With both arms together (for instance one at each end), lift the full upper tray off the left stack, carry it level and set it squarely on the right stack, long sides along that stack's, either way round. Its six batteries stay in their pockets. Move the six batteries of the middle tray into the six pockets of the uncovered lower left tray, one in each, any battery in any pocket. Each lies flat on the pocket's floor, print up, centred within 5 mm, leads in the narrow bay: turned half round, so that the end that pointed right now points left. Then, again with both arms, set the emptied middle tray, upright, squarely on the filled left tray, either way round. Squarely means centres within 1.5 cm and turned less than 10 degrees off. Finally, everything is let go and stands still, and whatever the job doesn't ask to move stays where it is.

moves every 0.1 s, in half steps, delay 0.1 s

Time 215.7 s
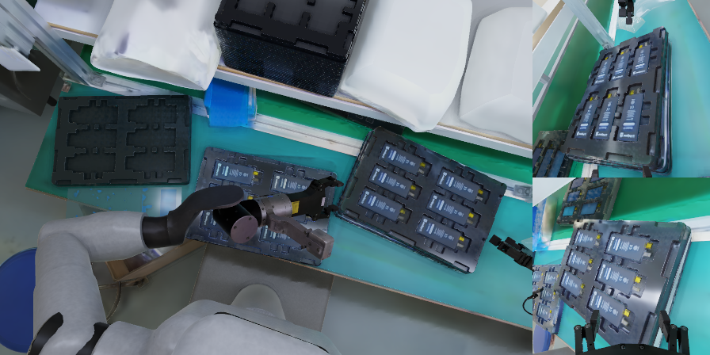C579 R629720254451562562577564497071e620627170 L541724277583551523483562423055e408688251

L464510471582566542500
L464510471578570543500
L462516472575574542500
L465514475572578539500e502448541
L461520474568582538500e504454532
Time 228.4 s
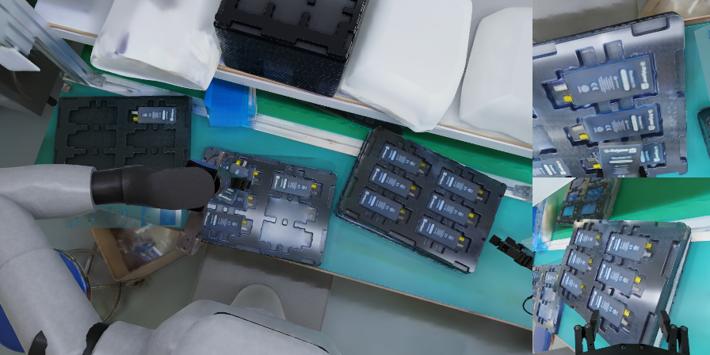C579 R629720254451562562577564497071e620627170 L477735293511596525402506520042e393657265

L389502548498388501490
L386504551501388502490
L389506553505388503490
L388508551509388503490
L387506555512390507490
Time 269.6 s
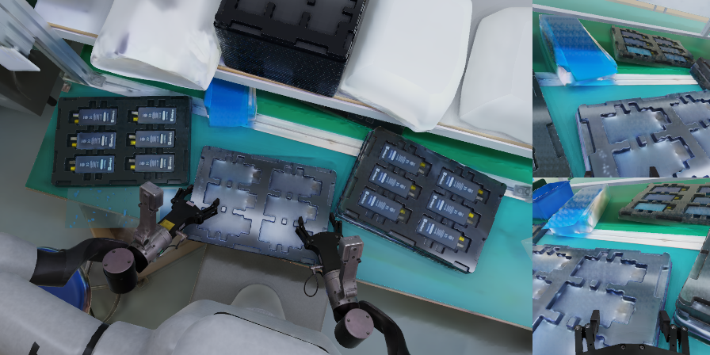C579 R532736268478541589597520515071e602678163 L465737281553553567585475453071e375646244

R489456497 L516450497503504497500
R489472497 L516464497
R489486497 L516478499501504496500
R491494497 L516486499501504496500
R489496497 L516488497501504496500
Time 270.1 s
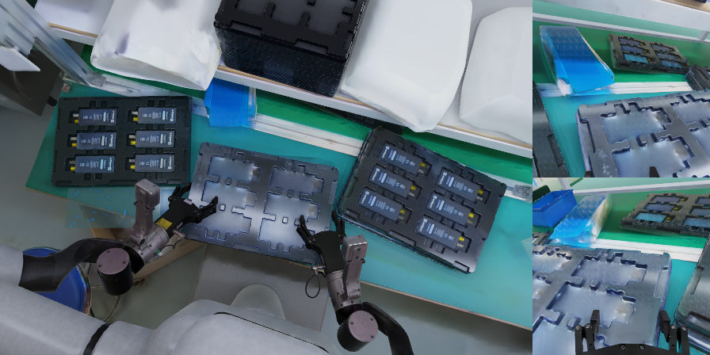C579 R532731268478540589597520515071e603676162 L465732281553553567585475453071e373642240

R489496497 L516488497501504496500
R489496497 L516488497501504496500
R489496497 L516488497
R489496497 L515490495
R489496497 L515490495
R489496497 L516490497
R489496497 L515490495
R489496497 L515490495
R489496497 L515490495
R489496497 L515490495
R489496497 L515490495
R486492502 L513486500
R481486508 L508480506
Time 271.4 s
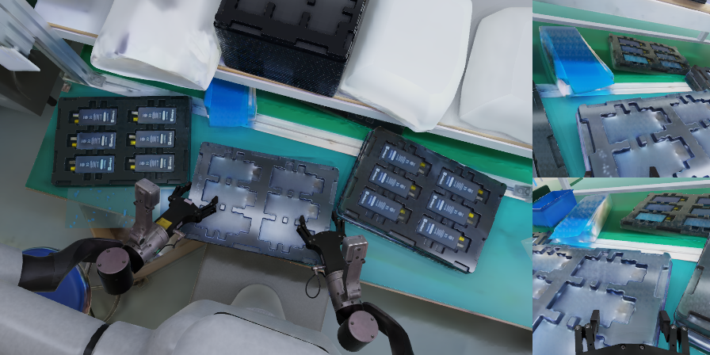C579 R531731267478541589597520515071e603678163 L465732281553553567585475453071e372641238

R460478527502492506500 L486472521503500495500
R442472543502490506500 L464468534
R411470565502484508500 L434472551501498498500
R390474577503482510500 L411476565502496499500
R373478585505478511500e417584563 L396480569504494499500
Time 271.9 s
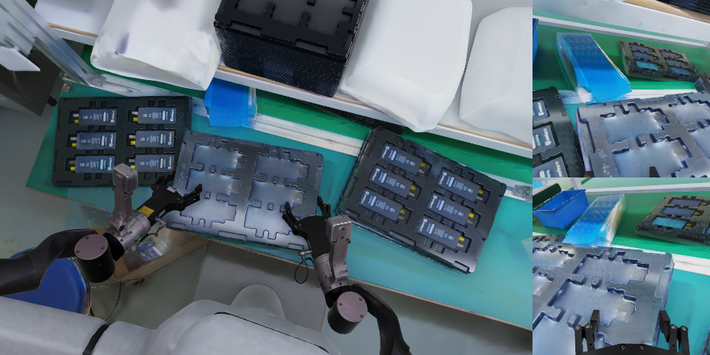C579 R518728279470541586595522522071e595687170 L450728291551553568586474456071e370633229

R368484582503476511500e408578570 L389486569504494499500
R367486578502478512500 L390490563504494499500e500472481
R366484574503478511500 L388490559504494499500e502476493
R363486565503476510500 L384496544502494499500
R361486557503476510500e409528580 L383496540502494499500
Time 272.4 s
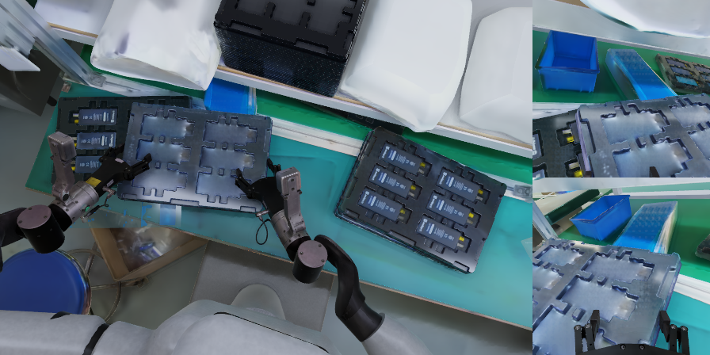C579 R488727299453537580588527539071e575701189 L419726306546551573589474462071e369626221

R358486549503476510500e405518573 L381496534500494500500
R359488545501478510500 L380494532500496500500
R362490540500476508500 L383496529502496499500
R364492535500476508500 L387500526502494499500e501506525
R391502525500480508500 L413514516e502512535
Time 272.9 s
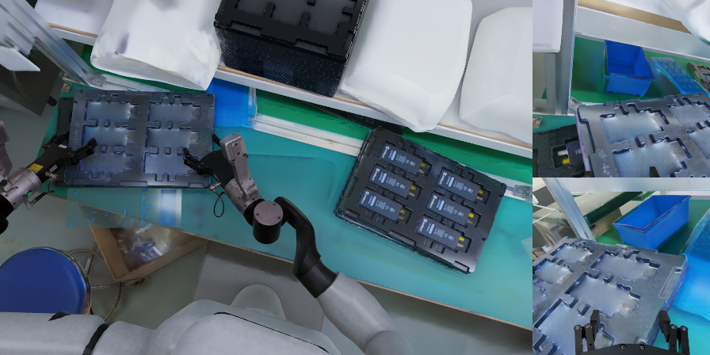C579 R460727310438534571579531553071e557704205 L390726313541551576591474468071e369626221

R412512514502482508500 L435526507500498500500
R446524502502486506500 L469534501
R467526495501490504500 L491538497
R483526493501494502500 L507534496
R486522494e501492516 L512530498
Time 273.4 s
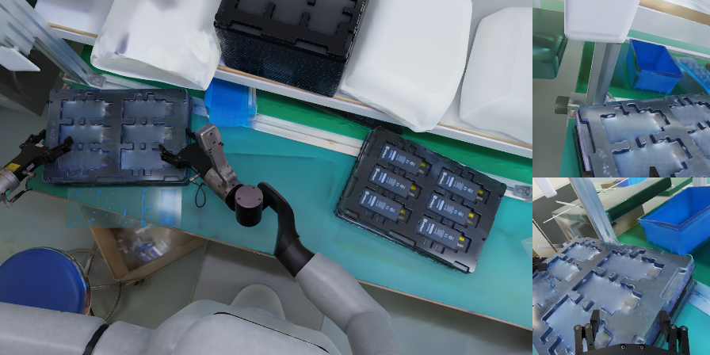C579 R446733313430530565571534561071e548701214 L376733314538551577592475471071e369630228

R488514495e506492519 L513522500
R490508495 L516516499
R490502495 L516510499
R490500495 L516508499
R490496495 L515504500
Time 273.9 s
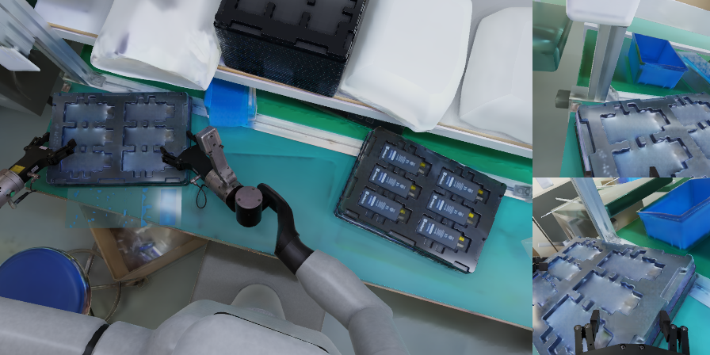C579 R446737313430531564571533562071e549700217 L376737314538551577592475471071e370633231

R488496495e507492515 L514502498
R492496494e512492517 L510500499
R496496493 L506500498
R503496495 L500500500
R508496498 L492500500
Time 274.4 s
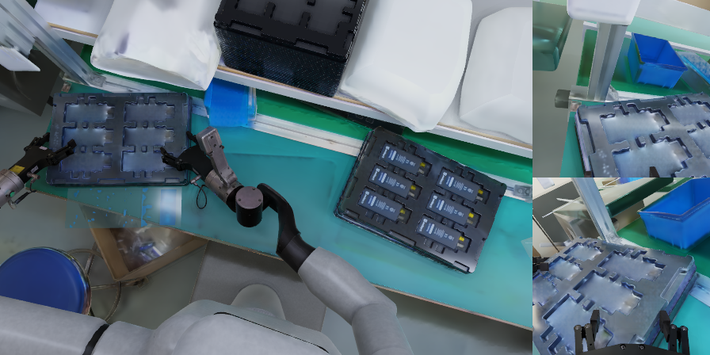C579 R446737312429530564571534562071e551699218 L376737314539551577592474470071e370634231

R512496498 L487500500
R515498500 L485500498
R515490493 L487490491
R515482487e532496501 L487482485
R515472481e535498498 L485470479
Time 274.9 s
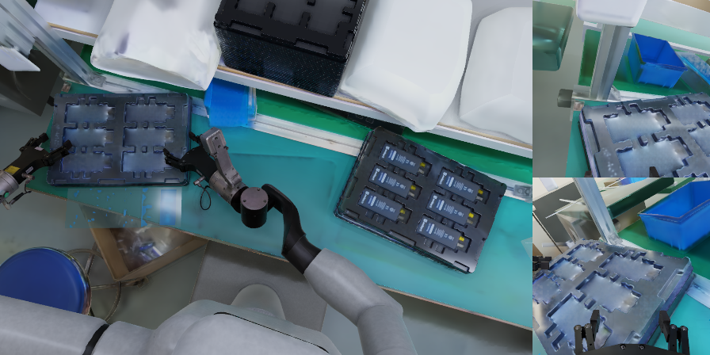C579 R448734311429530564570535562071e555699217 L373736313540551576592474470071e370633230

R514466477 L489464476
R511464476 L489460476
R511468476 L491462478
R509478483 L493472485
R507488489 L495482491
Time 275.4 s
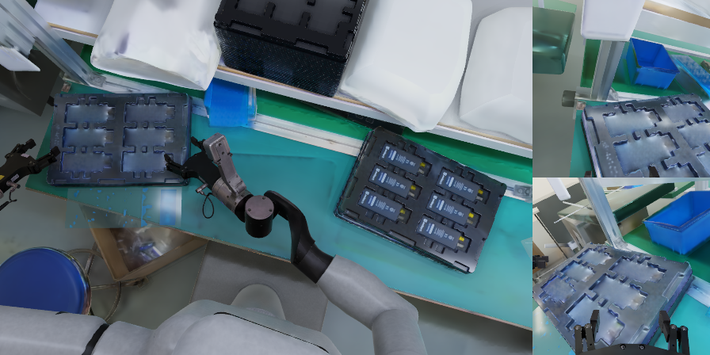C579 R451726305429529563570534563071e561699216 L370728307540551576592474470071e369627225

R505498496 L499490496
L499494498
hold
hold
hold
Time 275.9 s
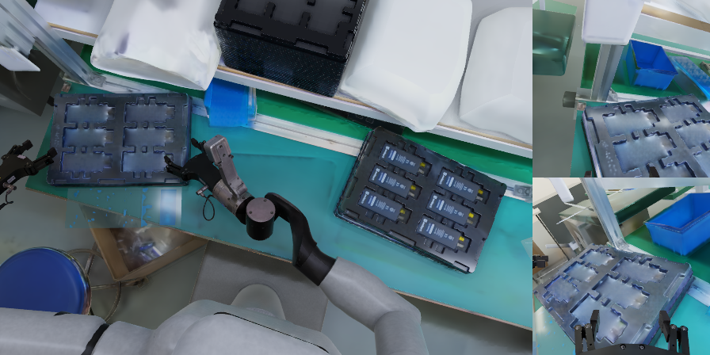C579 R451726305429529563570534563071e562699215 L370727307540551576592474470071e369626224

hold
hold
hold
hold
hold
